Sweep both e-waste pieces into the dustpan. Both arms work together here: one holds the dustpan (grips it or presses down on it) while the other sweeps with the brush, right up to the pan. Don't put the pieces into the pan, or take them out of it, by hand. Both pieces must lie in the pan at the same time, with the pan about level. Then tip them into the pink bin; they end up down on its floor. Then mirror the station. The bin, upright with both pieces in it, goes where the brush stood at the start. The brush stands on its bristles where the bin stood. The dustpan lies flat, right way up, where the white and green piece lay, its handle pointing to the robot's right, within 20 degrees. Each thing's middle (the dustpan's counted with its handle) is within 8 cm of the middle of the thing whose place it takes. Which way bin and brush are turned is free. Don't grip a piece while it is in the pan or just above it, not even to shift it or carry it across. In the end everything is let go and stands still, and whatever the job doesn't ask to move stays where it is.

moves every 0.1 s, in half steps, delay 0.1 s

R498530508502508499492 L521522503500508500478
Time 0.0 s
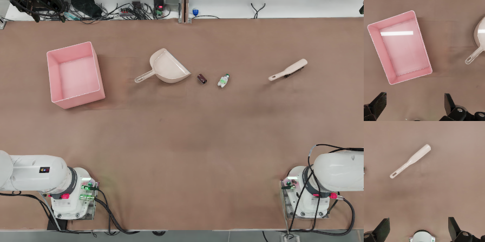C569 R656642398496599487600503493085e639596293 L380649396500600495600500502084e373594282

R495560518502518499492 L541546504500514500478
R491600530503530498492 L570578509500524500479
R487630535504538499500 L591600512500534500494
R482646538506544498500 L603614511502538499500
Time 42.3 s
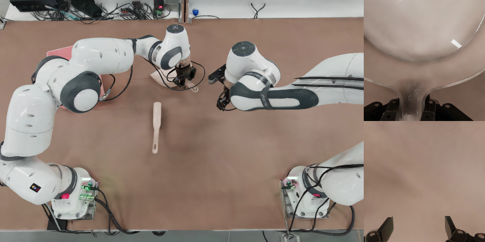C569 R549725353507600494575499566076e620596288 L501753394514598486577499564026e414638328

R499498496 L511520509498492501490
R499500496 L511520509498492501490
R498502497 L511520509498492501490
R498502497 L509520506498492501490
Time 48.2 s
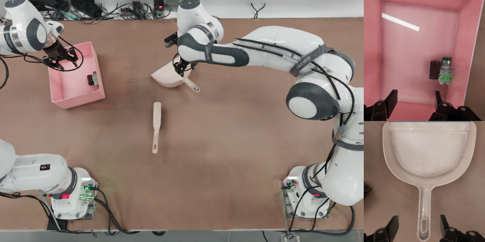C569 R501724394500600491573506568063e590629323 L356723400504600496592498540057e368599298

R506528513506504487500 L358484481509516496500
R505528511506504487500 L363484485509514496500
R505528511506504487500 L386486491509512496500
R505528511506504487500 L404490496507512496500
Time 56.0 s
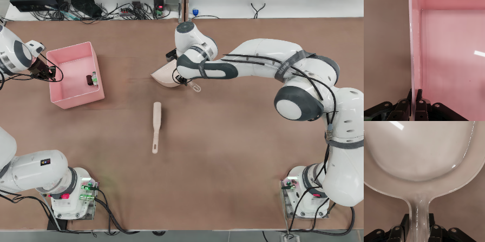C569 R503746394506600494577499564029e586636325 L325747397506600502595494530004e358607311

R621452521497450499490 L513396491503500493497
R645462524496442501490 L533352488504502495497
R656476522496436501490 L581332471508504497497
R655484518496434501490 L622326453509506499497
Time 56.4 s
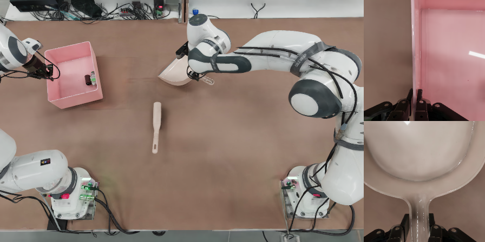C569 R520740399509599496561498579029e593627324 L325741396509600499595492531004e358605308

R649490515497432502490 L663354431508508502497
R643490514497432502490 L687388410507508503497
R636492514497434502490 L694422398508508504497
R632492516497436502490 L689444395506508506497
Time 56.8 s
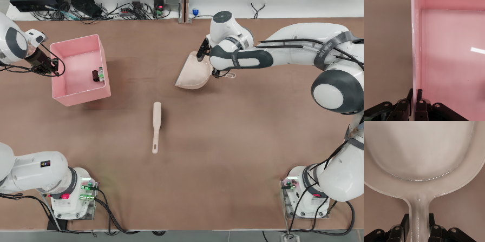C569 R544740403512599497533499594029e604618323 L347724390511599500596490527004e366597292

R615494515498442501490 L681454397509508506497
R601496515499448503490 L674456404509506506497
R569504510499460503490 L673456410513506506497
R542512506499470503490 L674454414514506503497
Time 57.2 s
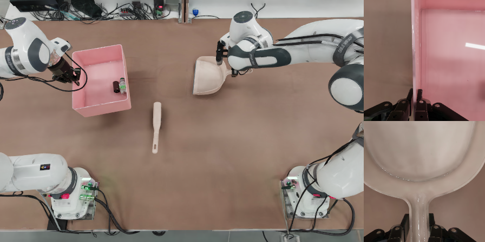C569 R563741406513599499508500600029e612613321 L375722376510599496597491522004e372594277

R517520503499480503490 L676454418516504502497
R499524506499486503490 L677456419516504499497
R491524508499490503490 L677456419516502499497
R489524512501492504490 L675458421515502497497
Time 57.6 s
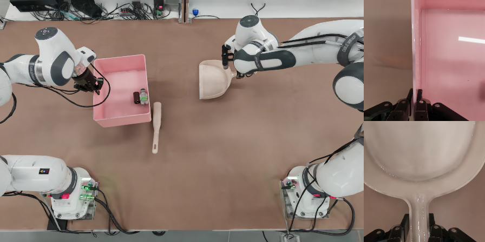C569 R568744405513599500501500600029e614612321 L402720363507600496598493516004e376593266

R488518515501492504490 L675460423515502497497
R488514518498492504490 L673460424514502496497
R488510518498494504490 L672460427514502496497
R488510518498494504490 L676458432514502496497
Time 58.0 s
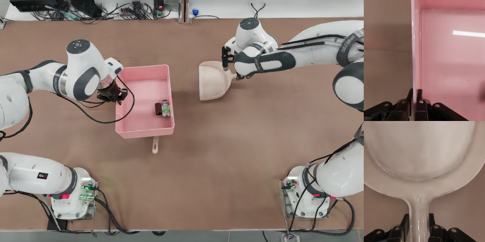C569 R568745404513599501500499600029e614612321 L429719350506600496599494512004e378594260

R488510518498494504490 L679456437513502494497
R488510518498494504490 L686458440512504492497
R488510518498494504490 L690466439509504492497
R488510518498494504490 L696474441506504491497
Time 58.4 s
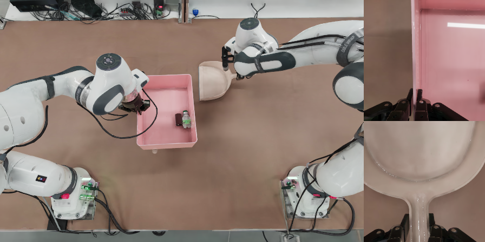C569 R568745404513599501500499600029e614612321 L453716337505600500600495508004e381594258

R489510517499494503490 L693488445504504492497
R489508517 L689498449506504494497
R492504513 L676526458506504494497
R492502510 L663550464504502492497
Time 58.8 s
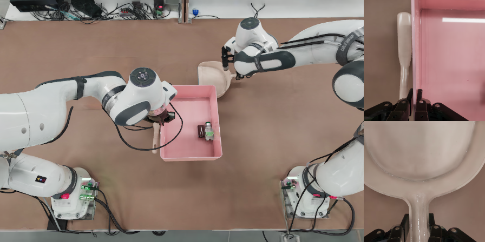C569 R568746405512599500498500600029e615613323 L478716325505600500600495505004e386595268

R493500507 L625580480502502489497
R493500507 L592600490500500488497
R494500509 L561610498500500488497
R494500509 L541610504502498492497
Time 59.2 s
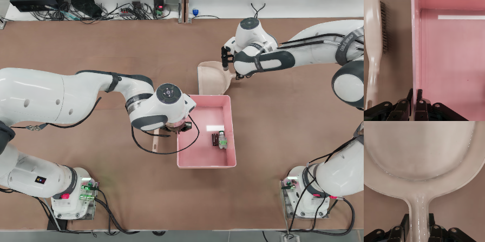C569 R568747406511599500497500600029e614613323 L492730321505600500600495503004e394599289

R494500509 L535582506504500492497
R496500508 L537552505506500494497
R496500508 L541522504508500494497
R496500508 L539502505511500495497
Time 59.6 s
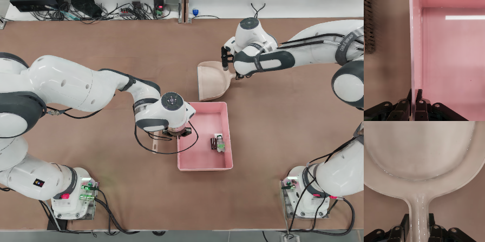C569 R567747406511599501497500600029e614613323 L492747321503600497600497504004e400606303

R496500505 L534494501511500495497
R496500505 L529496497508500497497
R496500505 L526494495507500496497
R496500505 L524494493505500497497
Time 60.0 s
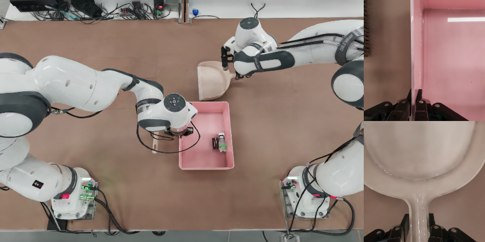C569 R567747406511599501497500600029e614613323 L494748322503600499600497504004e402607304

R496500505 L523494495505500497497
R498500504 L523494495505500497497
L523494495505500497497
L523494495505500497497
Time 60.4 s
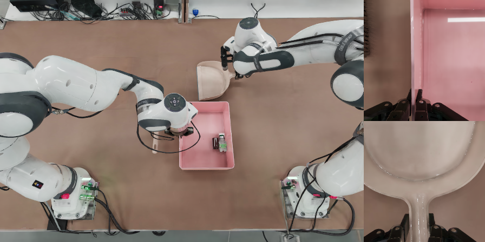C569 R567747406511599501497500600029e614614323 L494748322503600499600497504004e402608304

L523494495505500497497
L522494493505500497497
R501498502499502498523 L520494494505500497540
R501498502499502498523 L520494494505500497540
R502498499499502498523 L517496493505500497540
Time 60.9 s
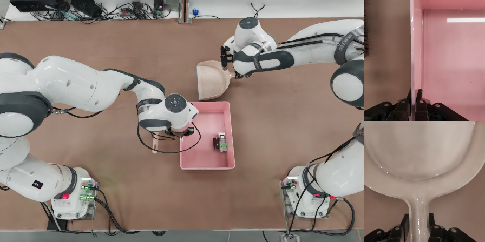C569 R567747407511599501497499600033e614614324 L495748322504600500600496504010e402608304

R502498496499502498515 L512496497505500497540
R504500495 L508494497503502498540
R504500492 L506494498505502497535
R504500492 L504492499505502497523
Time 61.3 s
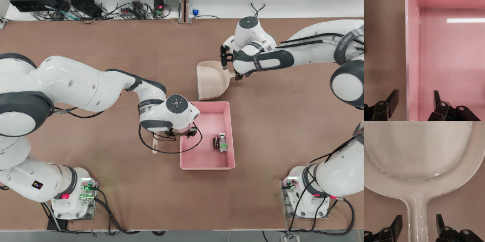C569 R566746407511599501497499600052e614614324 L496748322504600500600496504059e403608304

R504500492 L504492499505502497511
R504500492 L504492499
R504500492 L506492498
R506500494 L506492498
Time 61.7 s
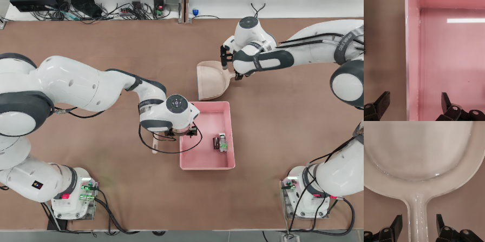C569 R566746407511599501497499600052e614614324 L496748322504600500600496504076e403608305

R504500495 L505492497
L505492497
L505492497
L503492498
L503492498
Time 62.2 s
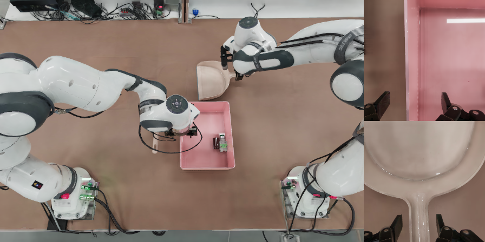C569 R567747407512599501497500600052e614614324 L496748322504600500600496504076e403608304

L503492498
R497470499 L501466497
R494442499 L499440498
R492416498 L496414498
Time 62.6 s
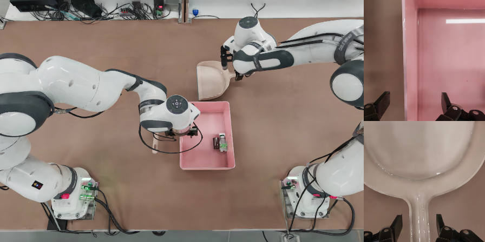C569 R567746407512599500497500600052e614614323 L497747322505600500600495503076e403608304

R491396497 L488392496
R494402487499502503500 L474398500
R495416477498506504500 L466412503
R494440447497522507500 L447442518
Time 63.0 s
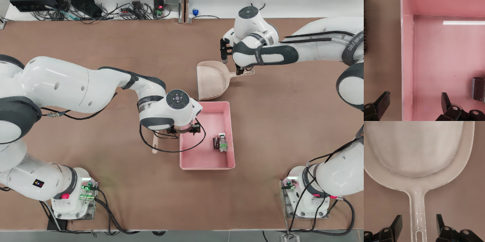C569 R566734408514599501497499600052e615611320 L499736322507600501600493505076e399604299

R489458418497536509500 L430468529499504506500
R488472391497548509500 L404488551497502507500
R490476368497556509500 L386498568497502507500
R490474358497560509500 L375500580497502507500
